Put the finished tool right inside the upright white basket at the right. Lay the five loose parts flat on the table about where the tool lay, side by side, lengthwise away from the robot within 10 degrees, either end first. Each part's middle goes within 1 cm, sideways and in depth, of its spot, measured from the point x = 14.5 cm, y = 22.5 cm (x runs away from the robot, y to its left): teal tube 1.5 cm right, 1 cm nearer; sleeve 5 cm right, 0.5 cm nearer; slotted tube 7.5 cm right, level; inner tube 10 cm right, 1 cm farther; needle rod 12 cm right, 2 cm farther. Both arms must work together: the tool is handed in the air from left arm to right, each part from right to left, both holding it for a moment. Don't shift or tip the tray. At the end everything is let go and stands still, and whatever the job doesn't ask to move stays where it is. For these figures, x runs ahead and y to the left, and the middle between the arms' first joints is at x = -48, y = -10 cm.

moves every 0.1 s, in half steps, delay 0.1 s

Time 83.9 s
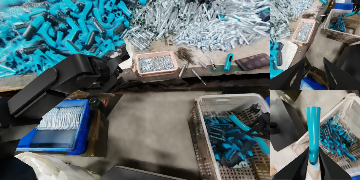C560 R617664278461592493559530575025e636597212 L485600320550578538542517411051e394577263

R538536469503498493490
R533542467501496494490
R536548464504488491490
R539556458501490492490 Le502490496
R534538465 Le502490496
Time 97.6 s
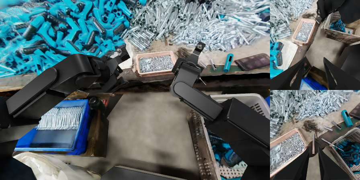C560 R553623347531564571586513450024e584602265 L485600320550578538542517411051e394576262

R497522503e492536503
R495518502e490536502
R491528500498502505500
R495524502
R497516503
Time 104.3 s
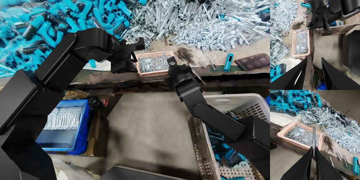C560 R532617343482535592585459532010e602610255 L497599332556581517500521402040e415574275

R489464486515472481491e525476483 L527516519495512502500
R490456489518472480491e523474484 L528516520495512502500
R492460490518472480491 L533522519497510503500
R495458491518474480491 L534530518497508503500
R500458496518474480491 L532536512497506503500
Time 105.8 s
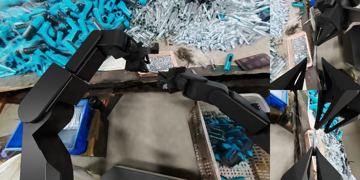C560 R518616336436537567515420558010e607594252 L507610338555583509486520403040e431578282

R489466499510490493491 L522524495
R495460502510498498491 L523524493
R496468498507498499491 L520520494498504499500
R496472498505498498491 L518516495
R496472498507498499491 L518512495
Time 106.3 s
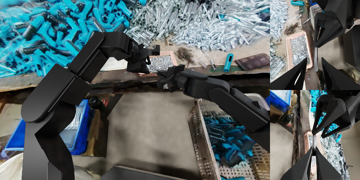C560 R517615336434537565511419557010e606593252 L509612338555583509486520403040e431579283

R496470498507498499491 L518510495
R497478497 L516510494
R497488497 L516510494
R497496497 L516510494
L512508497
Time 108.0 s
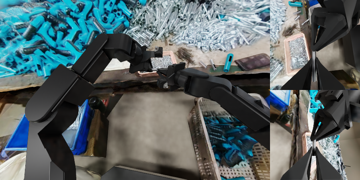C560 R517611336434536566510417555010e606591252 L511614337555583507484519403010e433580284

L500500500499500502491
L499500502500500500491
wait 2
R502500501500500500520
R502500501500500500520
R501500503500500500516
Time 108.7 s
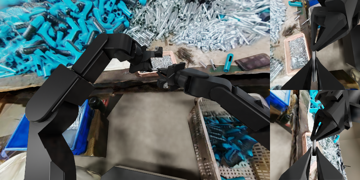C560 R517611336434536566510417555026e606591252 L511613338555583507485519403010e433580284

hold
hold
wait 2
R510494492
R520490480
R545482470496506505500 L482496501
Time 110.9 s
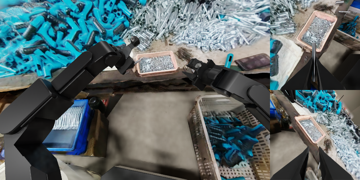C560 R547613337453549573559456567028e618596241 L489616349540582540562508422010e412584277

R555518519478524519500 L465512508496464498491
R559518520479526517500 L465514510496464498491
R556520517479524517500 L465516510495464498491
R556518517479524517500 L465518510495464498491
R556520517479524517500e503524497 L465520510496464500491
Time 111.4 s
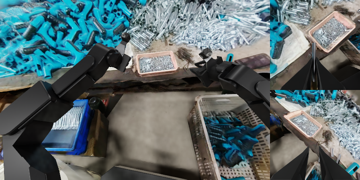C560 R557616341460557572576477561028e619597241 L482617352527583549586502448010e411584277

R557518519479524517500e503524499 L467520509496464500491
R549520518479524521500 L472518509494464499491
R541532516481522518500 L476528509494468499491
R527542512484514515500 L487534509496474500491
R520546509486510511500 L489538506497480503491
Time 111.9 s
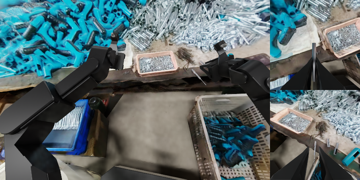C560 R569620344466563570588494548028e619600241 L474621355513584552598499478010e412585277

R508538506490506507500 L494536504497490501491
R498526504496502505500 L497532501
R495524502 L498528499
R496526500 L496524498
R496526500 L496520498
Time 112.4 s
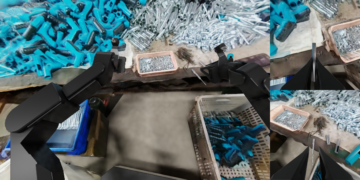C560 R571625345466564569589498546028e619602241 L473627356510585552598499482010e414588279

R496524500 L496520500
R496524500 L494520499499496502491
R497522501 L494518499
R498520499 L498512499
R497516501 L499510497
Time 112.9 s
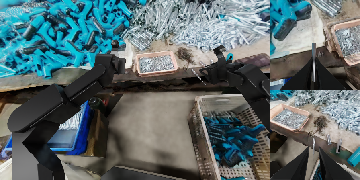C560 R571626345466564569589499546028e619603241 L473630356509585552599499484010e414589279

R498516499 L499508497
R497514501 L499508497
R498514499 L499508497
R497510501 L499508497
R497506501 L498506499
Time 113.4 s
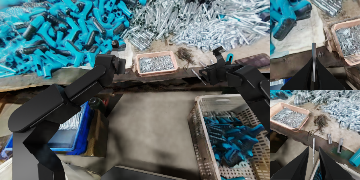C560 R570628345465565568589499546028e619604241 L473630356509585552599499484010e414590279

L498504499
hold
hold
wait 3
R499514502499502502500 L497510501
R498528504 L500518500
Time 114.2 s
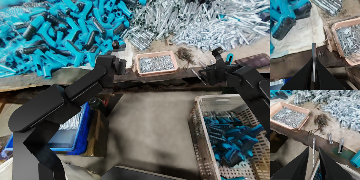C560 R570629345465564568589500545028e619605241 L473631356509585552599500484010e414590279

R497540501500502500500 L501528498
R500540500 L499530497
R499536497 L498526499
R499534497 L501524498
R499528497 L498518499
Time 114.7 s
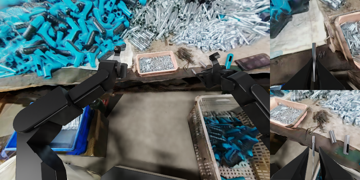C560 R570637346466563569590501544028e619609241 L473638356509585552599500484010e414594280

R499526497 L498514499
R501520498 L498510499
R501518498 L497508501
R501516498 L497508501
R502516496 L496508498
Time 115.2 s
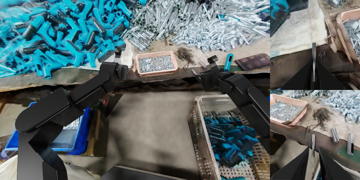C560 R570640346466563570590501544028e619610241 L473640356509585552599500483010e414595280

R502516496 L496506500
R502516496 L496506498
R502516496496500498472 L496508498498500499514
R502516496496500498472 L496508498498500499513
R498512495496498498486 L496506500498498499511
R498514495496498498493 L493506501
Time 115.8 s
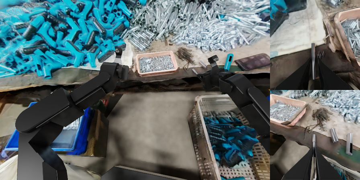C560 R571639346466563570590501543007e618610241 L474640356510584553598500482021e414595280

R499514497496500498493 L494506499
R499514497496500498493 L494506499
R497494497 L494488499
R497474497 L496470500
R495432498501498498493 L497432501500502500500
R492394499505496498493 L502394505504506500500
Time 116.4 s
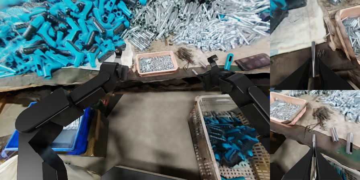C560 R571639345467566567590501543007e618609241 L474639353509587548598500482021e413593279

R474376499518486495493e499466502 L513372506512516499500e492446488
R455382497526476492493e498474504 L523378497513526500500e489452486
R441428491525472489493 L526414490512532499500
R440456488526472486493 L528434486513534500500
R440468486526470486493 L529440485512532499500
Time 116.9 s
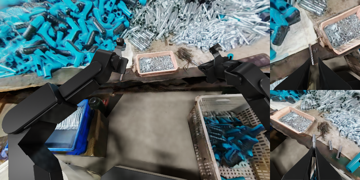C560 R563620345460558571581486556007e618604242 L477623352517586548592503461021e412587278

R441474484525470485493 L535440481512534499500
R440474486525472485493 L540436481512536499511
R439472485525472485493 L535436481512536499511
R437470484525470485493 L532438482512534497506
R439472483525470485493 L530438483512534497500
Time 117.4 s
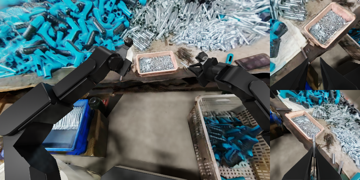C560 R550619342450549571562463569007e616604244 L486618346531585542574506433031e410585276

R441472484526472486493e488496512 L529438485512534499500
R441472484526472486493e488496512 L531438485510532498500
R438472483523470488493 L532438488510532498500
R439472483524470487493 L537438486512534497500e516466499
R445470486525472487493 L542438484511534496500e522464501
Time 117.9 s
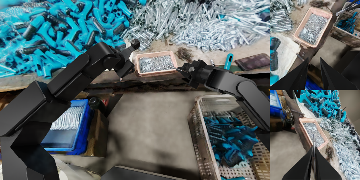C560 R537617340438542567538442572007e613603247 L491612341543584534550509414031e410583276

R447468487525472487493 L543442482510536502500
R447476487525472485493 L545452483510534502500
R447476487525474485493 L544452485509534500500
R445474486524474487493 L543450482509536500500
R448474485524474487493 L545450488510532498500
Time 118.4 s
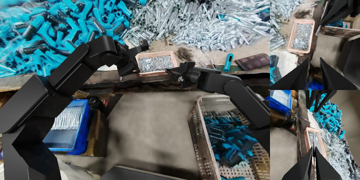C560 R524614337428536558514424564007e609600251 L498608336548585522519514403031e415580278

R457476489518478489493 L552472493509526495500
R469478490513486491493 L550490501508518497500e539484511
R484480497512492492493e490492507 L545502503507514499500e535488509
R493484497508494497493e497498503 L528500502504506502500
R495482498 L524496500503504499500
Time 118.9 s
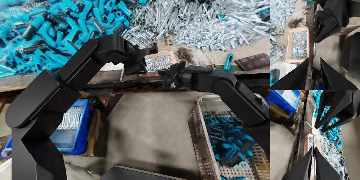C560 R517613335423537553499418557007e605598253 L505609335552584517506517402031e422579280

R498484499 L524502500504506500500
R500484500 L529508500504506500500
R500484500 L529504498503506499500
R500484500 L526500496503506499500
R500488500 L521492498
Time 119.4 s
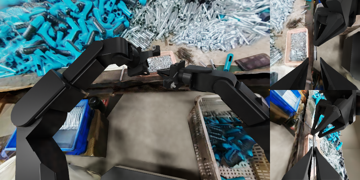C560 R517613335423536552500418557007e605598253 L508613336553583517504517402031e424581281

R500494500 L519494498
R500494500 L522496499503506499500
R500494500 L525500498502506501500
R500496500 L522496499
R500496500 L519490498
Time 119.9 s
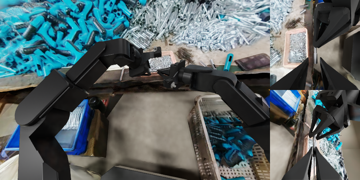C560 R517612335423536553500417556007e605598253 L509615336553584516503517401031e425582282

L515486496
R500496500 L515486496
L515486496504504500500
L512486497
L508488497
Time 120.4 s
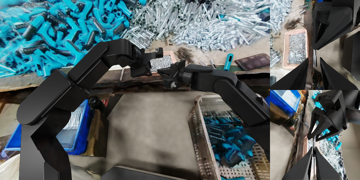C560 R517612335423536553500417556007e605598253 L511615336553584516502517401031e426581282

L503488499
L503490499
L503496499
hold
hold
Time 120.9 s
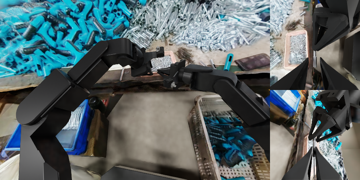C560 R517612335423536553500417556007e605598253 L511614336553583516502518402031e426581282

L500498500500500500468
L500498500500500500468
L500498500500500500483
L500500500500500500492
L500500500500500500492
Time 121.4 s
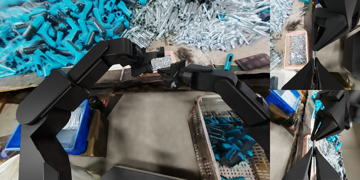C560 R517612335423536553500417556007e605598253 L511613336553583516501518402009e426581282

L500500500500500500492
hold
hold
R498500499498500499529
R500500500500500500529
R500500500500500500522
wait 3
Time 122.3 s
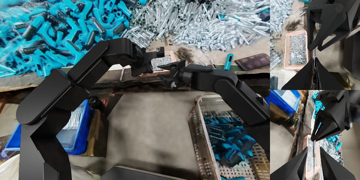C560 R517611335423536553500417556034e607597252 L511613336553583516501518402009e426581282

hold
R515494491
R531488481
R558480478496510505500 L487498499
R582476480494518508500 L474494499
R567484484497514507500 L471494502
R552502497491518509500 L455492508499486497492
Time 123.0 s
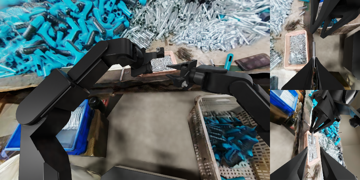C560 R529607332427535558507419558034e612598247 L510613336552584516501519402009e425581281

R546514510484524515500 L443494509497476497492
R555522514482528516500 L447498505497472497492
R566524519482530516500 L461502504497470497492
R564518518482530516500 L474506499497474497492
R564518518482530516500 L473510501497472497492
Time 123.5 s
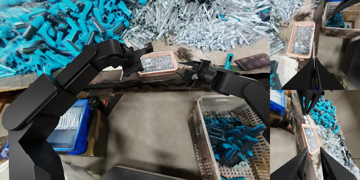C560 R540609336437535569533431565034e617602243 L501613339549582527527515405009e416581278

R565520521484530515500e515534482 L468512503495470498492
R568522520482532516500e514534484 L465516504495470498492
R567522522480532520500 L467516505495470498492e475520493
R571520523482532516500 L468518503496470498492e476520494
R573520522482532516500 L472518503495470496492
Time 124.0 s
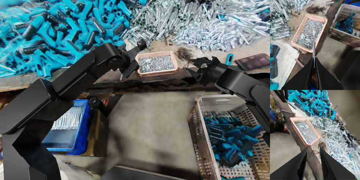C560 R552611342452538579558447561034e618607242 L494615342541583538555512417009e412582277

R571524522482532516500 L472512503495472496492
R571524522482532516500 L472512505495470496492
R570524521482532516500 L467516505495470496492
R571522522482532516500 L468518503495470498492
R567524522481532518500 L467520505495470498492
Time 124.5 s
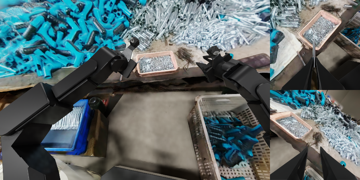C560 R567613348468544584580465549034e619609241 L489615344532583547576507436009e411584276

R564524523481532518500 L471520506495470498492
R556524521481530518500 L469524506495468498492
R549524522481528518500e485518513 L472524505495470498492
R549522522481528518500e484516517 L477524503494472499492
R551522523483530519500 L476524504494470499492
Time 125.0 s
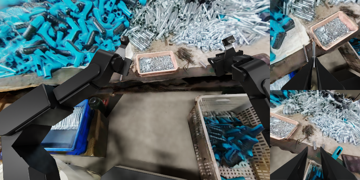C560 R581615353484554583595484528034e617610243 L481617347520583552592502462009e411584276

R555524523482532516500 L480522504495472498492
R550526521484528517500 L489536504495478498492
R540524518487522514500 L490550502494482499492
R535518514491518511500 L491558500493486501492
R521508507495510506500 L496538498496492500492
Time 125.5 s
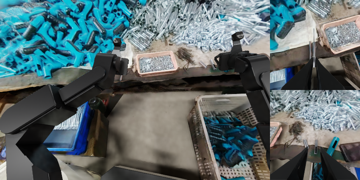C560 R592622357496563577600498507034e613611246 L477624348510585552598499482009e413586278

R509512504497504503500 L501526498
R504516502 L503524499
R502522501 L502528496e501506503
R502524501 L502526496e502506501
R503530499497502503500 L501522494
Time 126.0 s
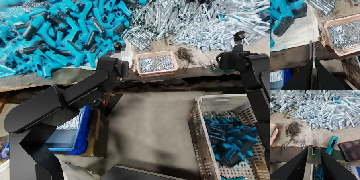C560 R593623358496563577600499506034e613611247 L476628349509585552599499484009e413588278

R503534497 L500520496
R503536499 L501522494
R503528499 L500524496
R503522499 L498518495
R501518498 L497514497
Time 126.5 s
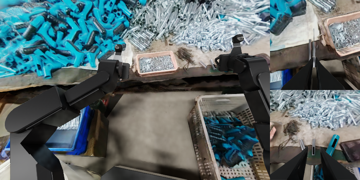C560 R594626358497564577600499505034e613612247 L477629349509585552599499484009e413588279

R501518498 L498512495
R501518498 L497514497
R501518498 L497512497
R501512498 L497510497
R500506500 L499504497
hold
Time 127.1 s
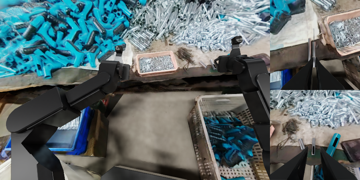C560 R594628358496565576600500505034e613613247 L477631348509585552599499483009e413589279

hold
hold
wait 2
R499514502500502500500 L500510500
R498528504500504500500 L500520500
R497542503 L498530499
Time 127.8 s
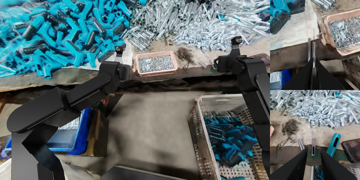C560 R593630359497564577600501504034e612614247 L477633348509585552599499483009e413590279

R497542501 L498530499
R502536501 L497524501
R503532499 L497522501
R503526499 L497516501
R503524499 L497514501
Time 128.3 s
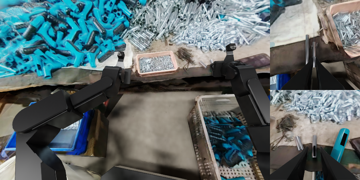C560 R593639359496564576600502503034e612618247 L477640348509586551599499483009e413594279

R502516501 L497508503
R503516499 L495510502
R503516499 L496510500
R503516499 L496508500
R503516497 L496508500
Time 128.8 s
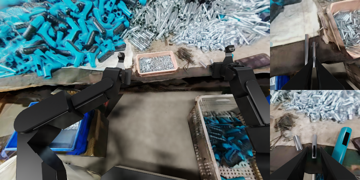C560 R593640359496563577600502503034e612619246 L478640348510585552599499483009e413595279

R503516497 L496508500
R503516497497502497466 L496508500499498502514
R503516497497502497466 L496508500499498502506
R496514498496498498480 L496508500
R495514498496498498488 L496508500
R497512497498500499488 L496508500
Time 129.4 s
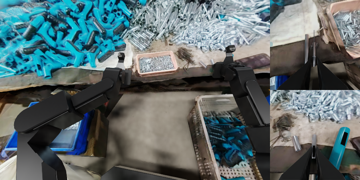C560 R594640359497563577600501502013e612619246 L478640348510585552599499483015e413594279

R497512497498500499488 L496506498
R497492497 L498488499
R496470498 L498472499
R493426497500496496490 L500432500500502500500
R487384499504494495490 L504396502504506500500
R466370498516484490490 L513376506510516498500
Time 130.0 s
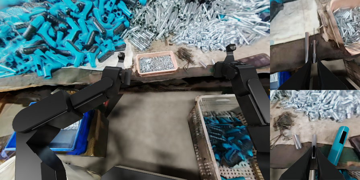C560 R594634358498567574600500502013e612617247 L478634346509587549598501481014e413592279

R442384491523474484490e509476495 L516386503511526501500
R435434479522468481490e512502488 L513422500509528500500
R440464477521468483490 L511442501510528498500e482486487
R446482473520470480490 L512450499507530499500
R451482473518472480490 L512450497507530499500
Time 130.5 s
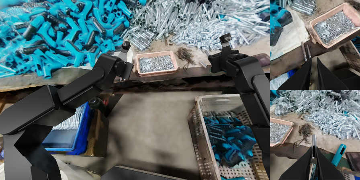C560 R577619356485554583595484528013e613613246 L484621344522585548588504452014e411585277

R446482473519470478490 L512452499510528498523
R442482473521470479490 L513448500508528497523
R444488472518472480490 L513446500508530497513
R446490473516470479490 L514442502510530498500
R446486473519470478490 L515442500510528498500
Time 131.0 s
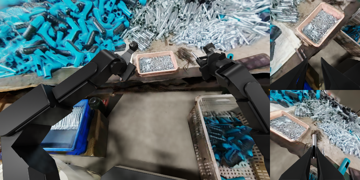C560 R560617351470545584580464548013e614614245 L489618341534585540568507427037e410584276

R448482474519472478490 L516442499510528498500
R446480473518470480490 L521442497508532497500
R445476475521470479490e498492504 L522442499509530495500
R443468476523472479490e495490506 L526442501511530496500
R432468476521470483490 L533442495510534498500
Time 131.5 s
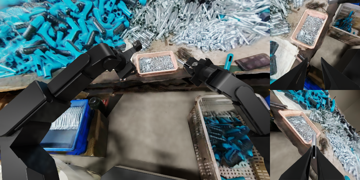C560 R547618346456540581557444559013e613613246 L492614339544584531543511410037e411583276

R424468474522466481490 L533440495510532498500
R427466473522466481490 L530440496508530497500
R430472475520468480490 L528442495508532497500
R430474475521468479490 L529444498510532498500
R428474474521468479490 L534448498508530497500e543462506
